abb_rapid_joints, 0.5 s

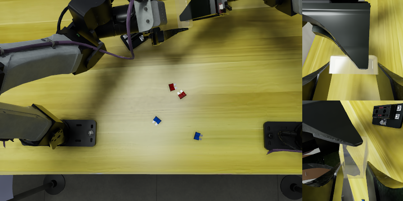R joints 24 98 53 2 -62 33, 261 -22 128, -4 95 -32, 32 -30 -90, 32. L joints -36 91 31 51 43 24, 264 -7 133, 19 -97 -12, -94 -15 -31, 66. Camera -2 -1 697, 13 10 -99, 1 -100 -10
T_ROB_R: MoveAbsJ [23.8,98.2,53.2,2.4,-61.6,32.6], vmax, fine, tool0;
T_ROB_R: g_MoveTo 32.0;
T_ROB_L: MoveAbsJ [-35.7,90.7,30.7,51.0,42.8,24.5], vmax, fine, tool0;
T_ROB_L: g_MoveTo 66.3;

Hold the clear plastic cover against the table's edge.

T_ROB_R: MoveAbsJ [23.7,98.4,53.4,2.3,-61.7,32.5], vmax, fine, tool0;
T_ROB_R: g_MoveTo 50.1;
T_ROB_L: MoveAbsJ [-35.8,90.8,30.4,51.4,42.6,24.5], vmax, fine, tool0;
T_ROB_L: g_MoveTo 25.8;
